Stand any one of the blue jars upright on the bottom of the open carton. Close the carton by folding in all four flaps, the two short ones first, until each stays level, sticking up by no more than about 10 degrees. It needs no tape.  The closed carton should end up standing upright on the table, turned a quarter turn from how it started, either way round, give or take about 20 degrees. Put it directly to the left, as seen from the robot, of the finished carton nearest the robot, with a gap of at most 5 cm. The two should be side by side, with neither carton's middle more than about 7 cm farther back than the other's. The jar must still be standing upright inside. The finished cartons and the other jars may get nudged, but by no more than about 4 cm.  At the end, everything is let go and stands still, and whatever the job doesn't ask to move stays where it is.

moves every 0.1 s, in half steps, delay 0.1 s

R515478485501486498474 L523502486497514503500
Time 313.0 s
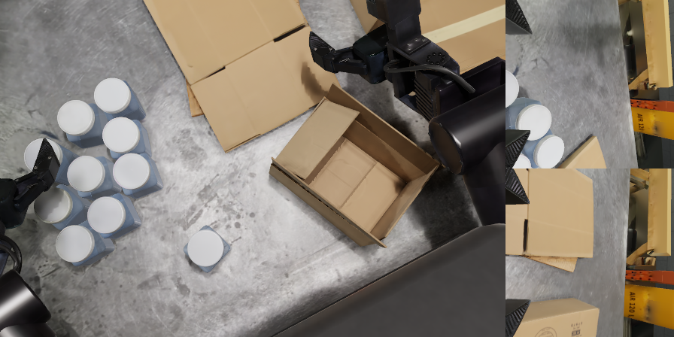C580 R529694348458560568585500552103e593652229 L402697296492559580599498511103e462654179

R529458471499474497474 L547504472493528506500
R536464481500482496478 L535506473493524506500e460482446
R535476478500480496481e580470510 L538508471493526506500e452476443
R537482463500468496489e596456508 L551508461492534510500
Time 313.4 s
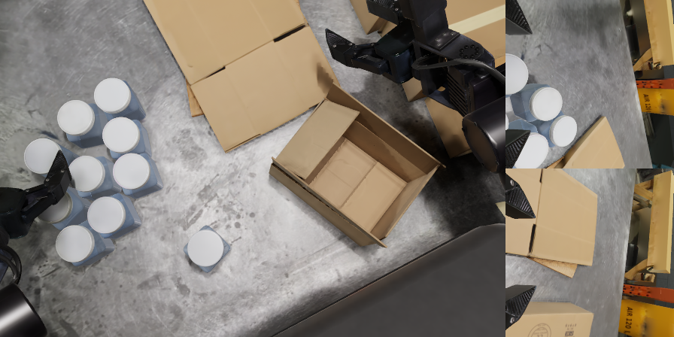C580 R533688342447561559575501566075e605648230 L411697291505562579600501493103e457651172

R556486465501466492485 L562510456490538509500
R551494461500466494489 L562510456488538508500
R550494463500466494484 L559508458490538509500
R554500460499468493489 L561508458490538509500
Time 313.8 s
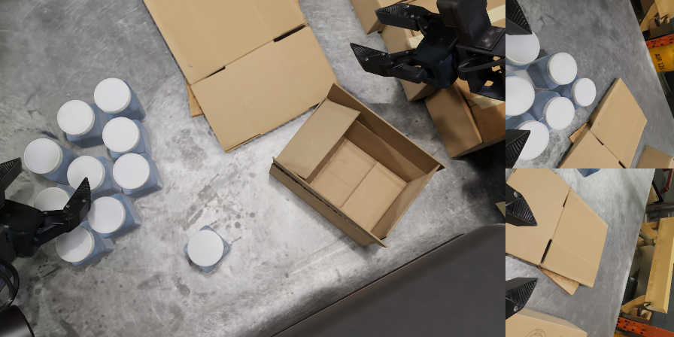C580 R542685334435562544555498583059e621638231 L423698283522567571594505466103e449646163

R553498462498468495484 L562510456490538509500
R552498459496468494489 L563508459492540510500
R553496462499468493484 L562510456490540509500
R550496463499466493488 L562508456490538509500
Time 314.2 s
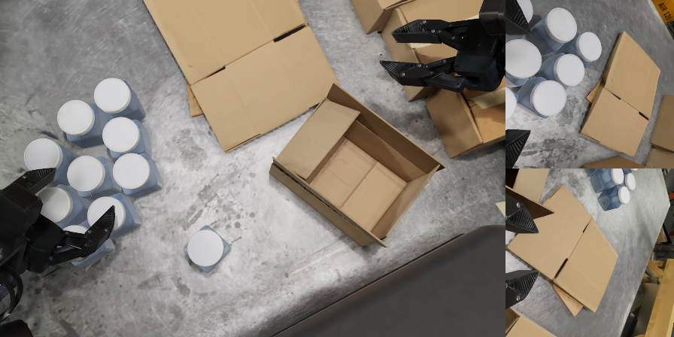C580 R551683325428564527533497594042e632629231 L436699275536573558580507441103e442641158

R550498463499466493484 L561506458491538507500
R550496463498468495489 L563508459491540507500
R550496463498468495484 L560508460492540510500
R550494464500468496489 L560506460492538510500
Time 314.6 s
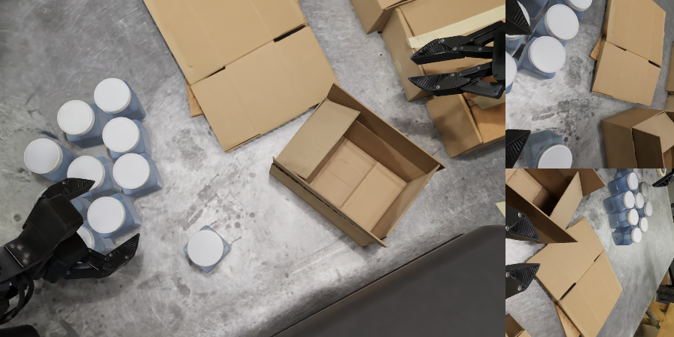C580 R560681317426567507508498600024e638621233 L449701267546579542561507421103e435636157

R548494464500468496485 L560504460491538507500
R549496462499468493490 L561504463491540507500
R530498480500482496494 L535500480496524505500
R526498485499484497489 L531498483498520504500
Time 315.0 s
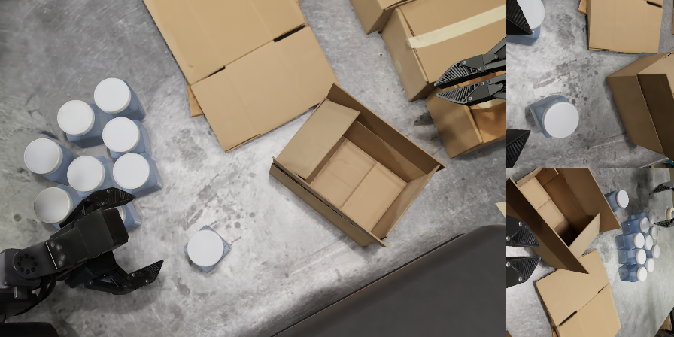C580 R568680309428569491485498599007e641616236 L460702259550583524539504408103e429633159

R530496476499478497491 L535502478496524505500
R530494480500480496500 L538502477496524505500
R517498490499490497500 L521500491498514504500
R515498491499490497500 L519500491499512502500
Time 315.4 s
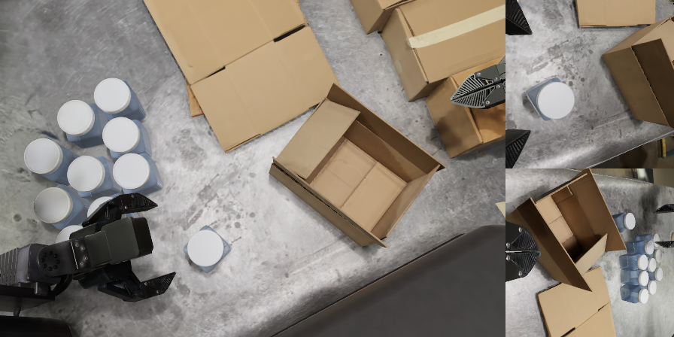C580 R572679306431570483475499597000e642614238 L466702255551585516527502404103e427633160

R514496486498488499500 L517500490498512504500
R514494488500490500500 L518500488497512503500
R512496492501492498500 L516498492497510501500
R511498494501492498500 L513500495499508502500
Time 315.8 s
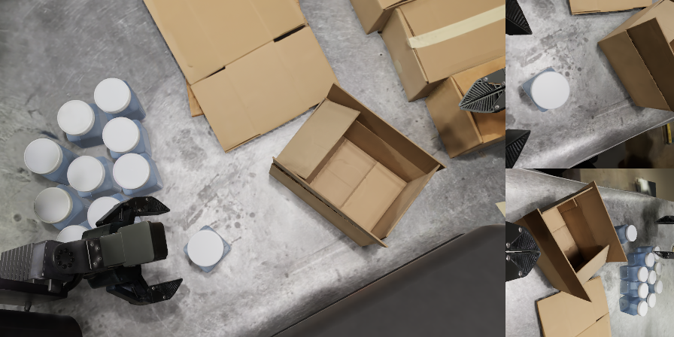C580 R575678303432570477467500595000e642613239 L469703253550586511520501402103e426633162

R511498494501492498500 L511500494499508502500
R509498493498494499500 L512500492499510502500
R509496493498494499500 L513498495499510502500
R506498496 L508498497
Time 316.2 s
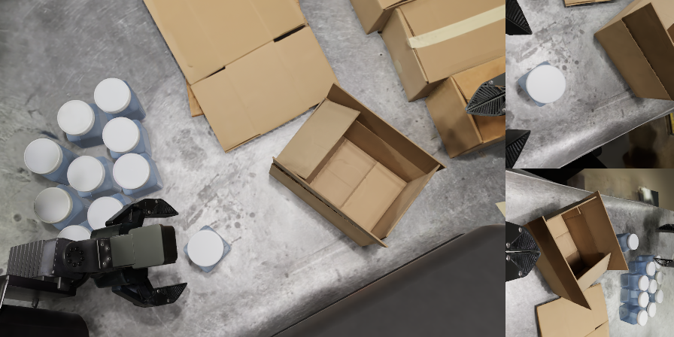C580 R577678302434570473463500593000e643613240 L471703252550586507514500401103e425633163

hold
hold
hold
L506520502503500488489
L510542502504500476489
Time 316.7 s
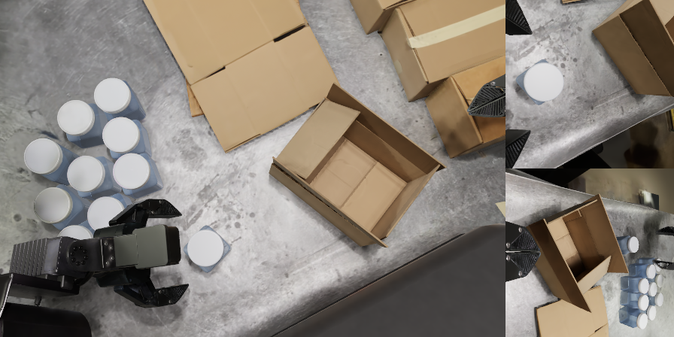C580 R577678302434571473462500593000e643612240 L473703252553584507512501401102e426634164

L509556499501498477486
L514554502501498483491
L526546505499498491495
L530540506
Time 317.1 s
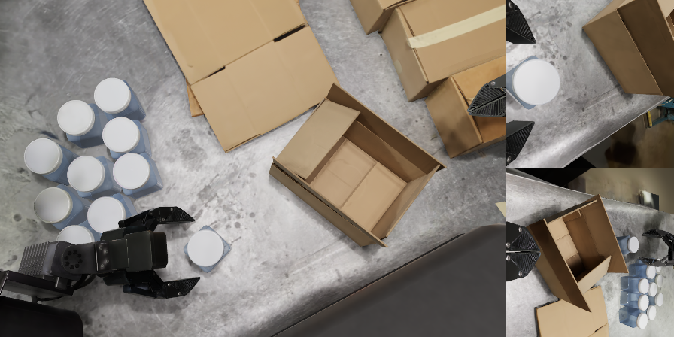C580 R577678302434571473462500593000e643612240 L476714252563577508513500401088e429637165

L526528505
L518520503
L509510504501500498460
L504502502501500498460
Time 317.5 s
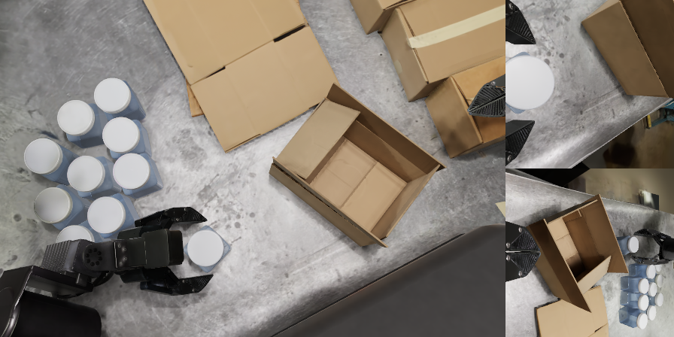C580 R577677302434571473462500593000e643612240 L480718253564577508513500401073e431639167

L500500500498500499460
L500502500500500500471
L499502502500500500471
L500502500500500500471
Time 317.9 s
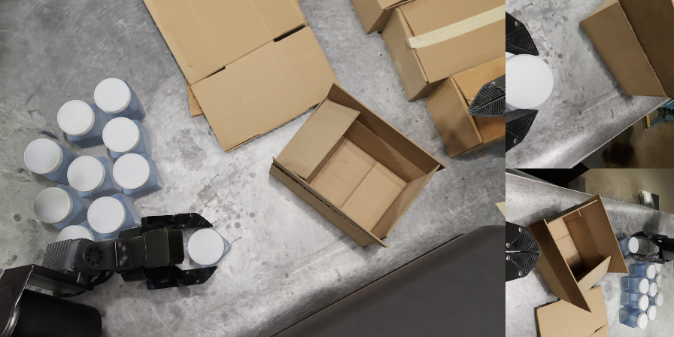C580 R577677302434571473462500593000e643612240 L480718253564576508512500401065e431639167

L510460502
L519418506500504500490
L541400517503510499490
L553406524502514501490
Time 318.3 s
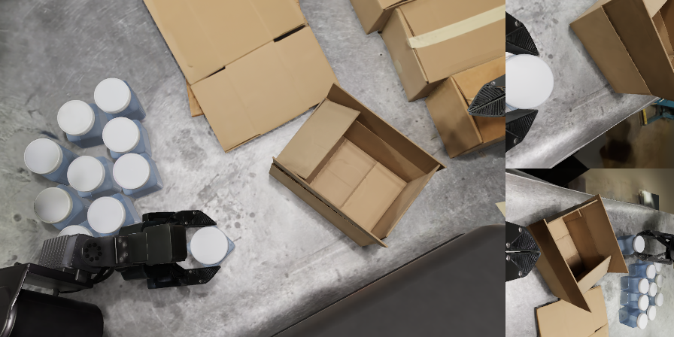C580 R577677302434571473462500593000e643612240 L484706254564577505510499401065e431639168

L563406531503516499490
L566404534505514498490
L566404534504514500490
L567404532504516500490
